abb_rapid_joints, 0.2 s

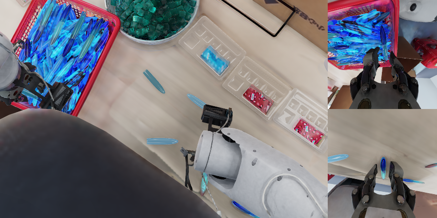R joints 1 -70 -39 -100 35 47 28, 289 -81 14, 0 0 -100, 40 -92 0, 34. L joints -3 9 36 -136 54 -34 -53, 164 350 114, -1 0 -100, -100 -9 1, 26. Camera 193 -13 972, 14 10 -98, 60 -80 0
T_ROB_R: MoveAbsJ [0.9,-69.5,-38.6,-100.0,35.1,47.2,28.3], vmax, fine, tool0;
T_ROB_R: g_MoveTo 34.0;
T_ROB_L: MoveAbsJ [-2.8,8.7,36.0,-136.2,54.3,-34.5,-53.0], vmax, fine, tool0;
T_ROB_L: g_MoveTo 25.8;

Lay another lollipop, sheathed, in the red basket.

T_ROB_R: MoveAbsJ [0.9,-69.6,-38.6,-100.0,35.1,47.2,28.2], vmax, fine, tool0;
T_ROB_R: g_MoveTo 34.5;
T_ROB_L: MoveAbsJ [-3.0,7.9,35.6,-136.5,53.7,-34.8,-53.6], vmax, fine, tool0;
